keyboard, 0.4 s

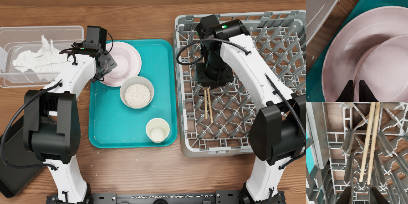R 169 771 318, 0 99 -12, 100 1 5, 20. L -188 854 422, -8 94 35, 81 -15 57, 6. Camera 914, -1 95 33, 100 1 0

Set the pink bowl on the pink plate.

R> x1 L> s1 x6
